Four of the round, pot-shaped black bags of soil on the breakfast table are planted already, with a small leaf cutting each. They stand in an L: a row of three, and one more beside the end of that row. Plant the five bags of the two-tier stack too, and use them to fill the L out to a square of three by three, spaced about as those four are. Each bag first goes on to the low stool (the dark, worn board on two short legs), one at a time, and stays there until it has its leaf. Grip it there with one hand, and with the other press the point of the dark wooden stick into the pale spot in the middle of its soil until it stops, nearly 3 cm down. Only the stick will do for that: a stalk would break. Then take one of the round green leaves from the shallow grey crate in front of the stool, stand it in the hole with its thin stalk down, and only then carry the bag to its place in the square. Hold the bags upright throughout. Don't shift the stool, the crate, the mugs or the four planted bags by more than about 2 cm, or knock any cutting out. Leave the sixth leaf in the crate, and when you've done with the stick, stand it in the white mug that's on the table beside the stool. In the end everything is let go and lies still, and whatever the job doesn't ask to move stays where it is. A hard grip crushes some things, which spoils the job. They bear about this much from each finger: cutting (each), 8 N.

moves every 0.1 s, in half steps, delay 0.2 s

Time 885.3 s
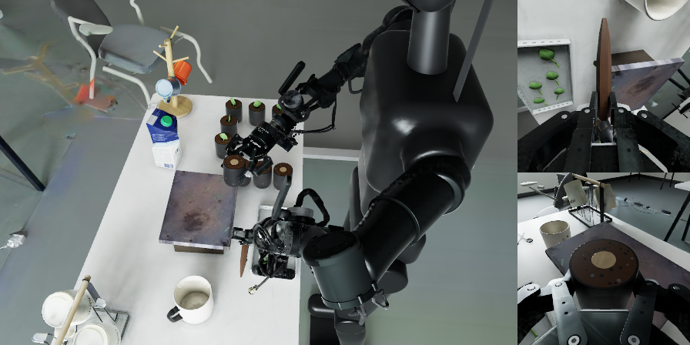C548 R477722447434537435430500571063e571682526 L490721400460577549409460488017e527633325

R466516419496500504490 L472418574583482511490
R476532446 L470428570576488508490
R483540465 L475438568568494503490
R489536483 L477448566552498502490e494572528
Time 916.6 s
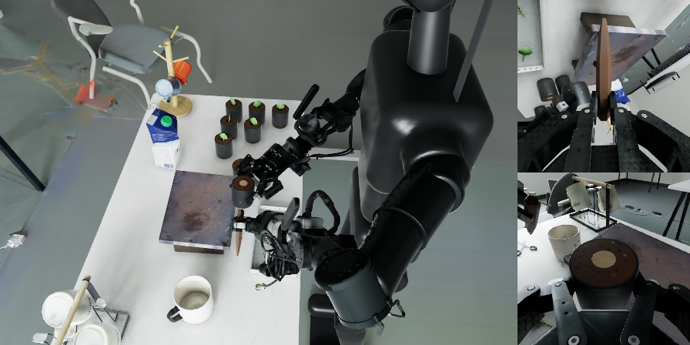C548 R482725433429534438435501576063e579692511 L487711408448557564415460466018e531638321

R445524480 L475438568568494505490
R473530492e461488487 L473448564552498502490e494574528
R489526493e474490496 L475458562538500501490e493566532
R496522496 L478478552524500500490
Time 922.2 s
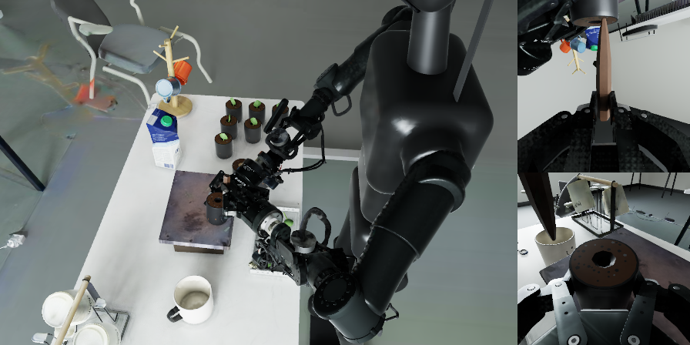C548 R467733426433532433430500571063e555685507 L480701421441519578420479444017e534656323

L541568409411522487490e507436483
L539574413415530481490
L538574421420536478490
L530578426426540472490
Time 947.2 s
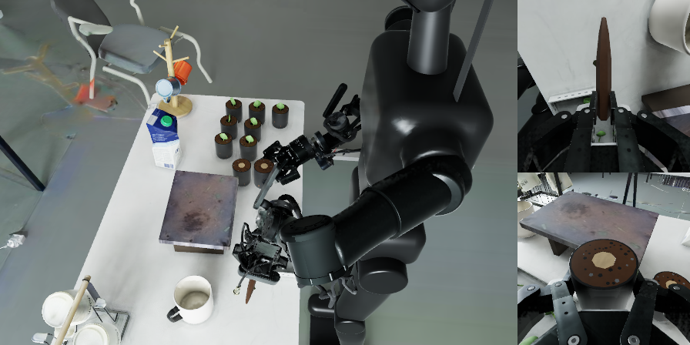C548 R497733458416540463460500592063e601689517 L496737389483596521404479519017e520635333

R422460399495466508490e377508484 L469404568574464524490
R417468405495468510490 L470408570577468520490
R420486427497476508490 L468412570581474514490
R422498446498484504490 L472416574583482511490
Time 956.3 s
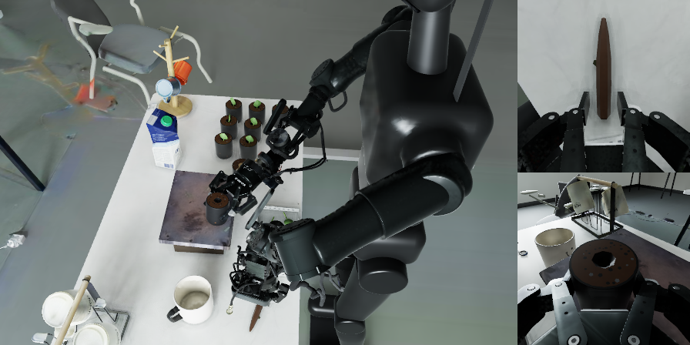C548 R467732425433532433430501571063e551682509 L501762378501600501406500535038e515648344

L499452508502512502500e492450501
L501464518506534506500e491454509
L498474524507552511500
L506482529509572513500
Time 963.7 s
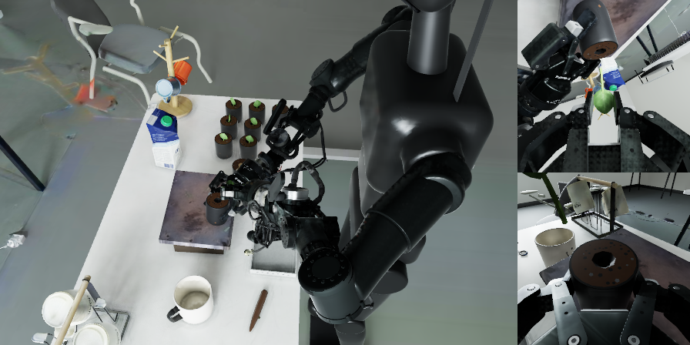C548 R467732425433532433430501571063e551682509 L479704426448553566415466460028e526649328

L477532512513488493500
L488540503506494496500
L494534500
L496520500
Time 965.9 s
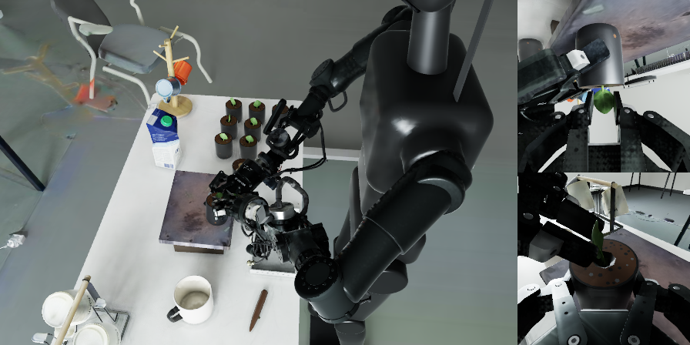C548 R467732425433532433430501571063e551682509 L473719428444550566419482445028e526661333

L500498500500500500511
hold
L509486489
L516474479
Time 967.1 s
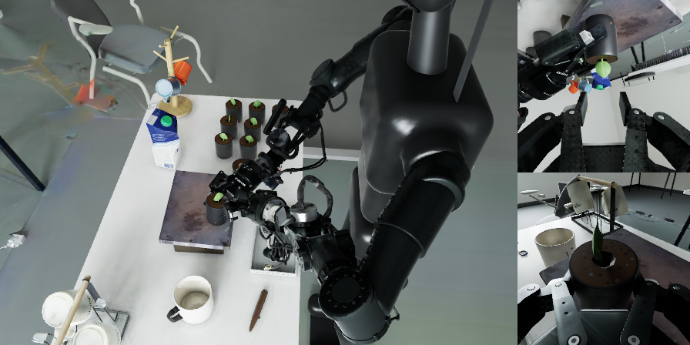C548 R467732425433532433430501571063e551682509 L483705417445550567418482445043e534650320

Le506508498
hold
hold
hold
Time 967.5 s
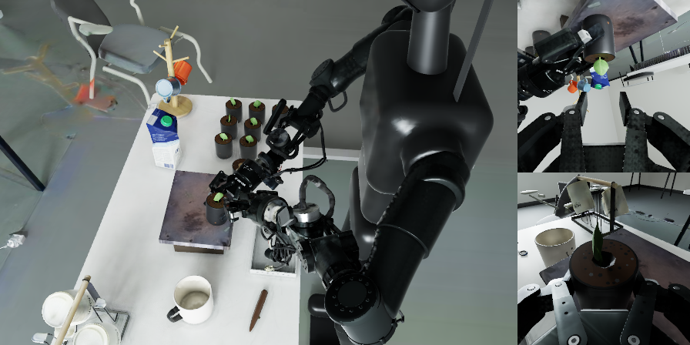C548 R467732425433532433430501571063e551682509 L483704416444550566419482445043e536650319

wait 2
R500488502 L505512490498500500500
R500478502 L512524481494500500500
R505460512 L521546458476508496500
R508444521 L527560442460514495500
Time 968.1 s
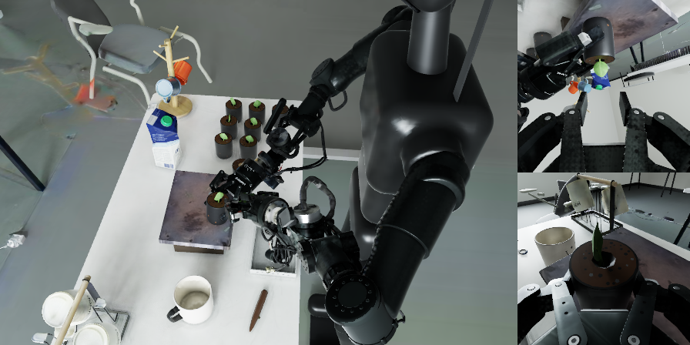C548 R468733426433533434430501572063e552682510 L484705415444551566418481446043e536650319

R516446549498504504490 L530570426438526493500
R527458570498510502490 L536578421423538488500
R535474591498520500490 L531578418421548484500
R540478600498528502490 L530580420424556478500
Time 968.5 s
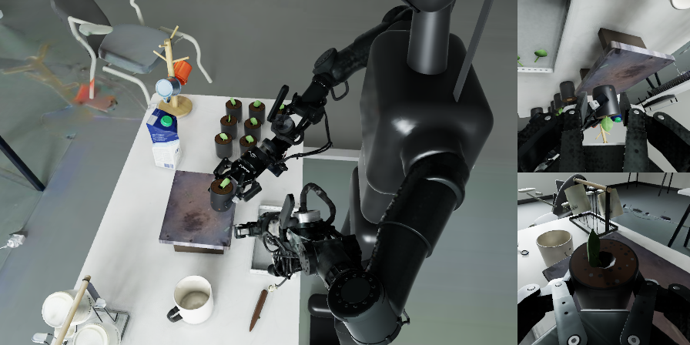C548 R471726434431534436432500573063e555679520 L492720402458575551410471468043e535645319

R544486604498532500490 L525576432436552473500
R544488602498534500490 L520570445448548472500e424472592
R542488602498534500490 L511566461464538477500e439486583
R542492602498534500490 L504562472475528484500
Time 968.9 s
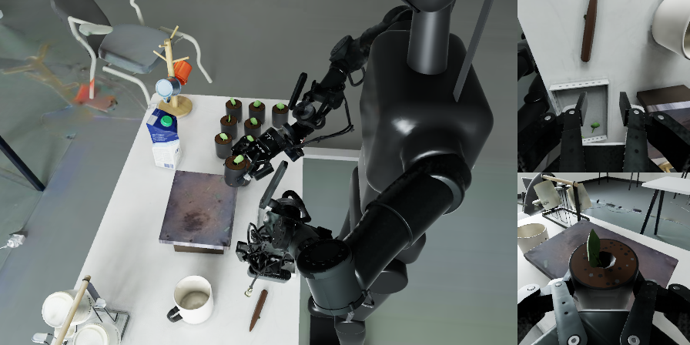C548 R479725456420536452449500586063e569676532 L500738386489598516402486517043e523640329

R540494603498536500490 L505550486489514491500
R542496604498536498490e583494511 L507536493496506496500
R542498602498536498490e588496503 L504518496e490496521
R542502606498538500490 L500508498e488486521
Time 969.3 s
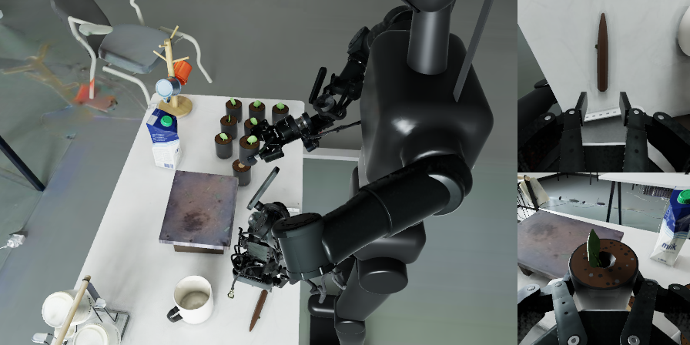C548 R488725478411538474472500596063e583673538 L501749380500600502406500534043e516640341

R542504604498536500490 L494498504
R540506603498536500490 L496498504
R540510605498536500490e569496485
R540512605498536500490e566498481
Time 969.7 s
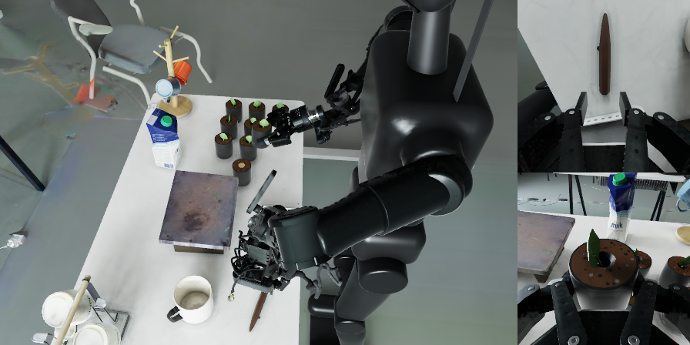C548 R498728501409541498498499600063e597671539 L502750380501600501406500534043e514639343

R540518601496530500490 Le495490514
R537522595496524500490 Le493488515
R528528580500516502490e537498483
R521530564500508504490e534510475
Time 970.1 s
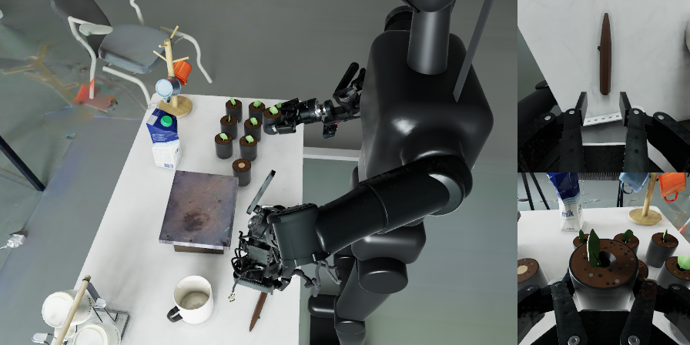C548 R507733522412544518521500598063e608670537 L502750380501600501406500534043e514638344

R513546537498506504490
R503558518
R492558499
R490552499e489546459 Le495490514
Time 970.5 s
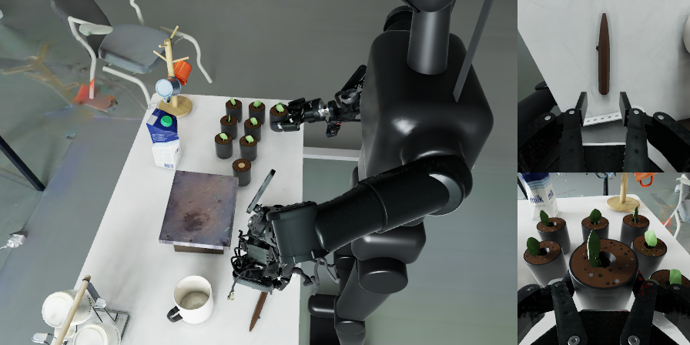C548 R512743533414544523526499597063e612671533 L502750380501600501406500534043e513638345

R488540497e493538463 Le495490516
R490528499
R488516499
R488510497
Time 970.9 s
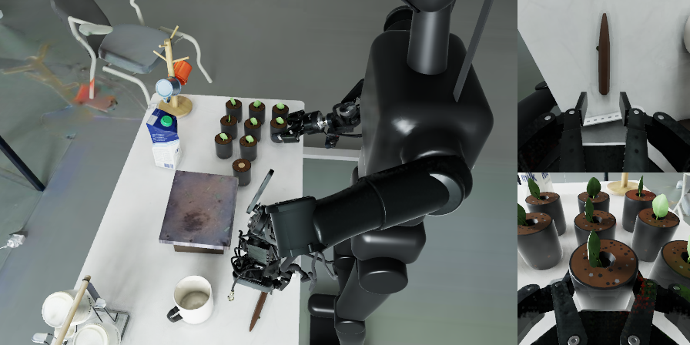C548 R512755533414545523526500597063e610679527 L502750380501600501406500534043e513636346

R488500497
R492498495
R494496496
R494496496
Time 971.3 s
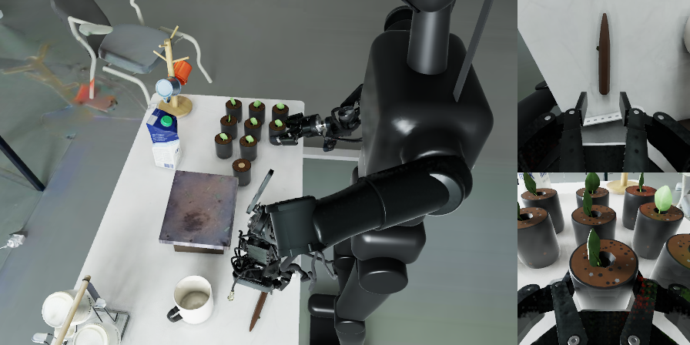C548 R511758534413543524526500596063e608681525 L502750380501600501406500534043e513636346

R494498496
R494498496
R496498496
R498498498
R498498498
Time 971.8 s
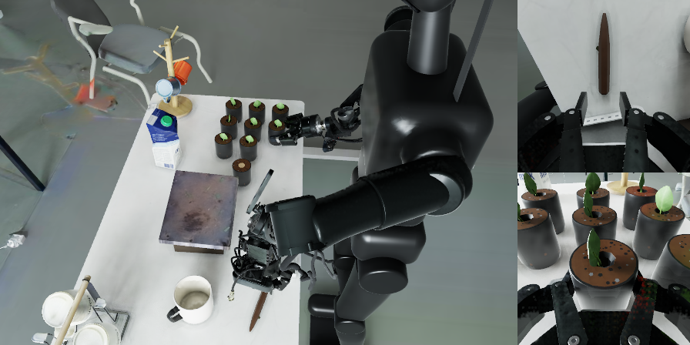C548 R511758533413543524526500596063e608682525 L502750380501600501406500534043e513636347

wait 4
R500498500500500500514
R500498500500500500509
R500498500500500500506
R502498502
R506494500
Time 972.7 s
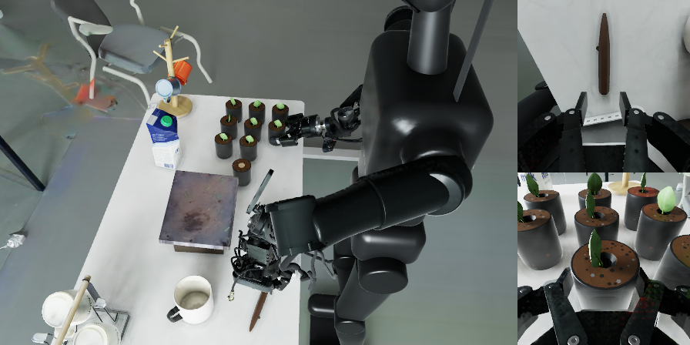C548 R511757533413543523526501597072e608682525 L502750380501600501406500534043e513636347

R510492501
R529480494
R545466490
R554462482
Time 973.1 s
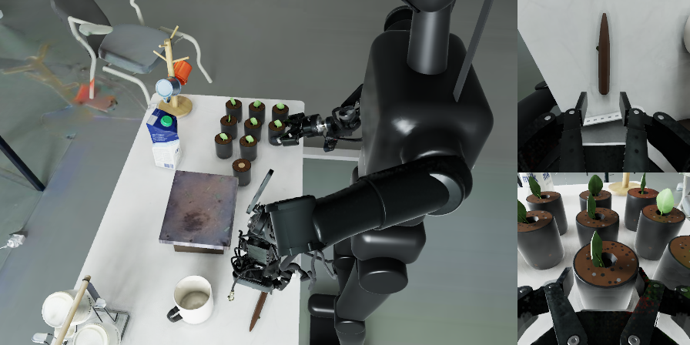C548 R512756532412543523526501597072e610680525 L502750380501600501406500534043e513636347

R552458480e555466494
R531462462500496500500e547476486
R514466449500492500500
R482468420498482500505
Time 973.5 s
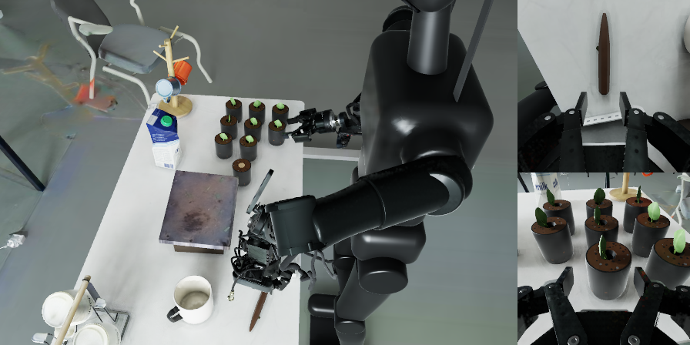C548 R521748528412543522525500597072e618674526 L502750380501600501406500534043e513636347

R464474401498474500505
R442478393500468502500e483526485
R430486392500466502500e471538482
R424496402498470502500
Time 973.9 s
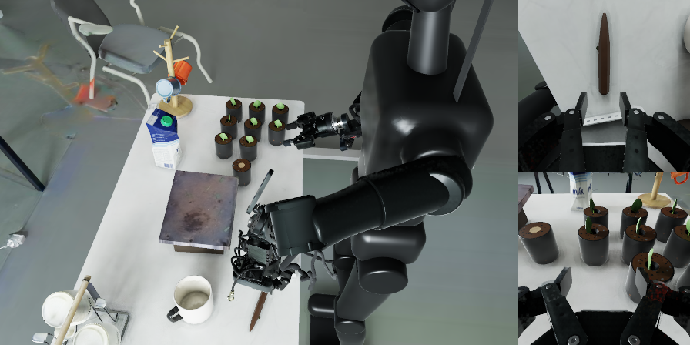C548 R518743511410543509510500600076e619674525 L502750380501600501406500534043e513636347

R421506409498470502500
R429518432500478502500
R438524453500486502500
R458524471500492500500
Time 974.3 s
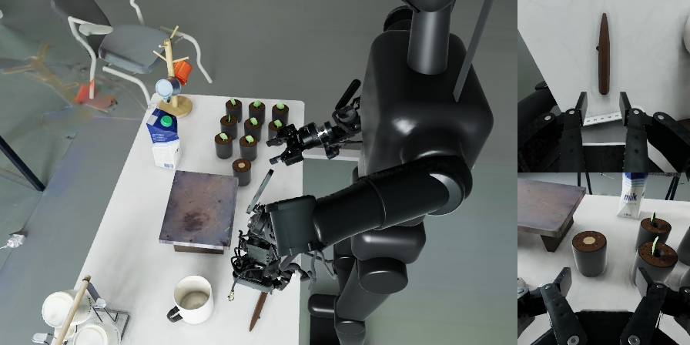C548 R503744492411543489488501599076e611682523 L502750380501600501406500534043e513636347

R471516484
R487508493
R494500496
hold
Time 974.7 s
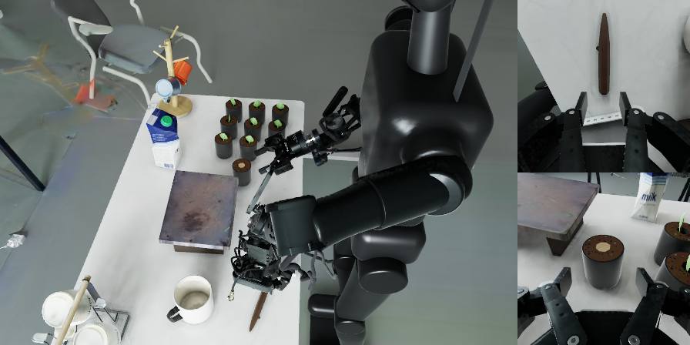C548 R496748486411543485483500599076e603687520 L502750380501600501406500534043e513636347

hold
R488506497 L500518500
R478514494 L500536500
R460526493 L502550496
R447536490 L502554498
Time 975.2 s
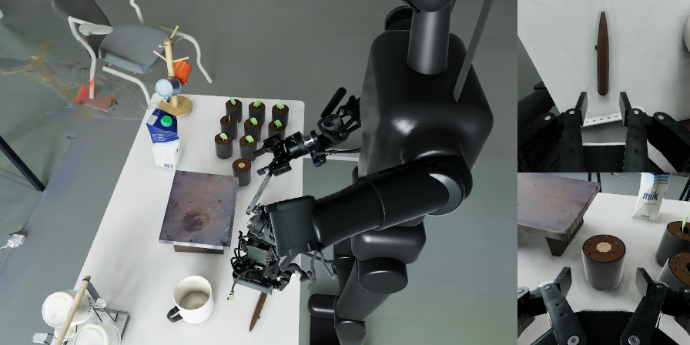C548 R494749486411543485483500599076e601688519 L501752380500600502406500534043e513638347

R447530490 L504544498
R455520490 L504534498
R466512493 L502518498
R472510496 L500506498
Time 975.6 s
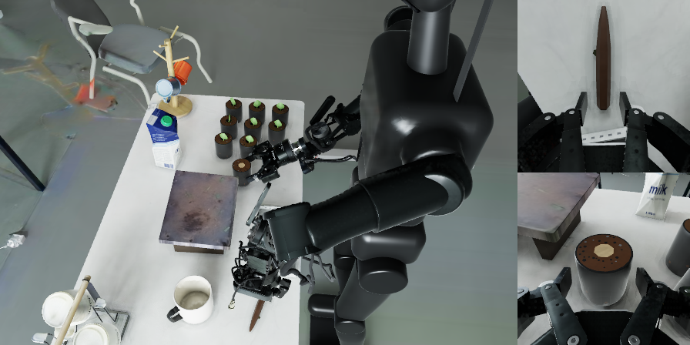C548 R485756484411543485483500599076e592692515 L502761380501600501406500534043e512645350

R484504497500500502493 L500502500498500500493
R494498498500500502493 L500502498498500500493
R498498500500500500485 L500500498500500500485
R500500500500500500485 L500500498500500500485
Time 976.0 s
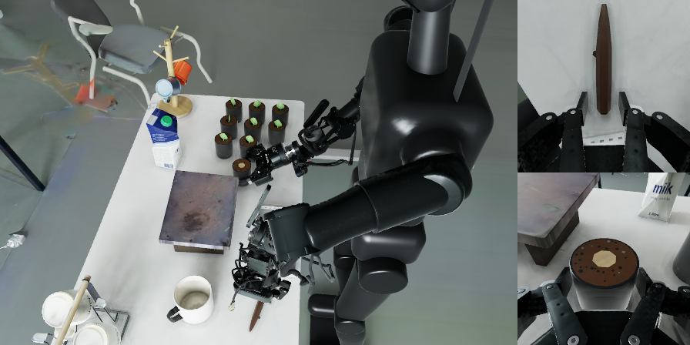C548 R481758484411543484483500599073e588693512 L502763380501600501406500534040e512646350

R500498500500500500485 L500500498500500500485
R498498500498500500485 L500500498500500500485
R498498500498500500493 L500500498500500500487
R500500502500500500493 L500500498500500500489
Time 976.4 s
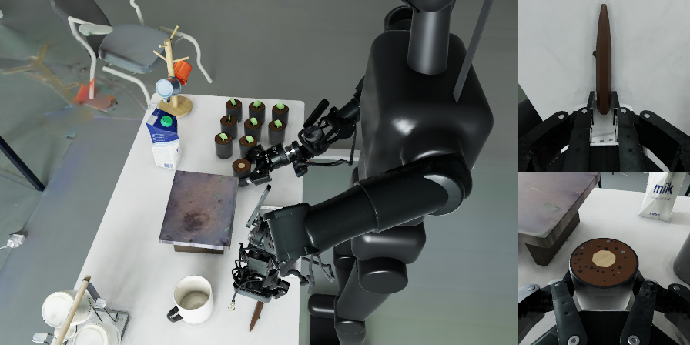C548 R481758483411543484483500598063e588693512 L502763380501600501406500534020e512646350

R500500502500502500493 L500500500500500500493
L500500500500500500493
L500500500500500500493
hold
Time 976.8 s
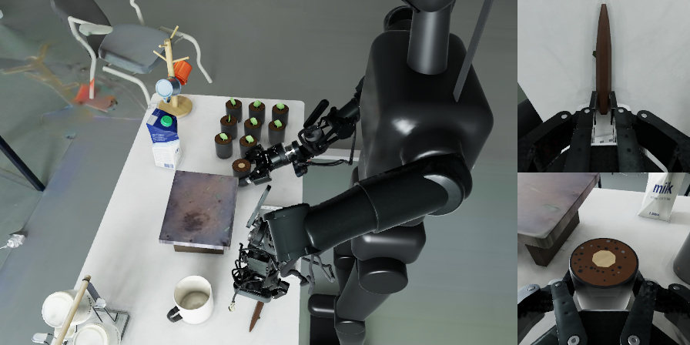C548 R481758484411543484483500599063e588693513 L502763380501600501406500534018e512646350

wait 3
R504488500
R508476501
R516456501 L500486500
R526442502 L500470500
R522428498500498502490 L493444507
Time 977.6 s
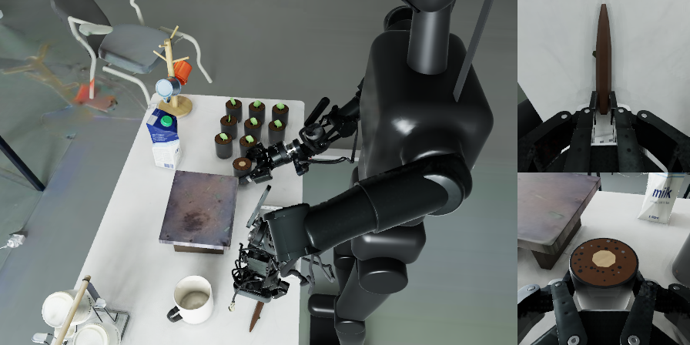C548 R482754483411543485483501599063e590692514 L502762380501600501406500534018e512645350

R514426495 L489424515502498504490
R497426482500490502490 L477410540513490513490
R488430469500484504490 L469404558522484522490
R472432448499472508490 L462400571540476531490
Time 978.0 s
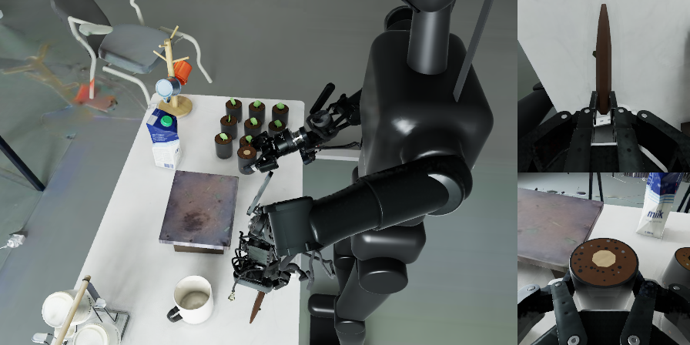C548 R486740482411543483482501598063e595689519 L501751383499600503406498533018e513638347

R460436427499460508490 L460398579555468536490
R447444410499454510490 L462402579564464531490e544492429
R438454399497450510490 L466406580568466525490e538508447
R440472401497454510490 L461408581571472522490
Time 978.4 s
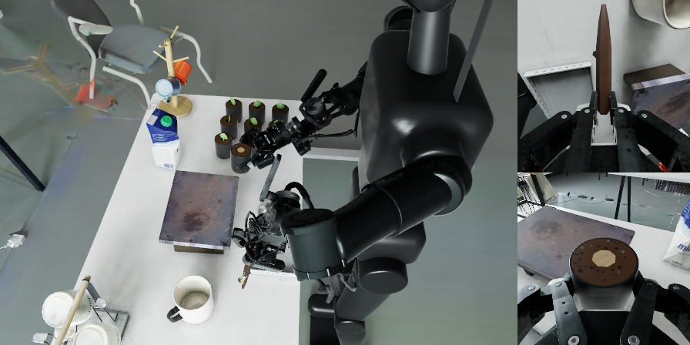C548 R480728469416540463460501592063e588687524 L493730399474591532405469510018e519632335

R441480409497460510490 L463410583573474518490
R452502426498470506490 L463416583575478512490
R457512438498478504490 L465418587580484508490
R471532456500488502490 L461426585576490504490
